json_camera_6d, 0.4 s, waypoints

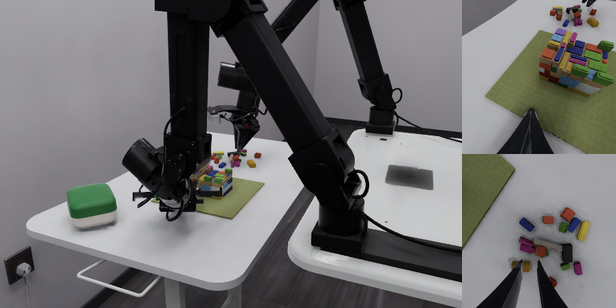R 22 -22 1113, -20 93 30, -26 -34 90, 19. L -104 100 883, 0 26 97, 100 -2 1, 0. Camera 409, 0 -94 -34
{"right": {"position": [0.022, -0.022, 1.113], "rotation": [-0.944, -0.106, -0.314, -0.261, -0.343, 0.902], "gripper": 0.019}, "left": {"position": [-0.104, 0.100, 0.883], "rotation": [-0.016, -0.967, 0.256, 1.000, -0.015, 0.006], "gripper": 0.000}}

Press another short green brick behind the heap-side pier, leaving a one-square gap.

{"right": {"position": [0.036, -0.031, 1.179], "rotation": [-0.805, 0.105, -0.584, -0.587, -0.281, 0.759], "gripper": 0.019}, "left": {"position": [-0.104, 0.100, 0.883], "rotation": [-0.015, -0.969, 0.247, 1.000, -0.013, 0.008], "gripper": 0.000}}
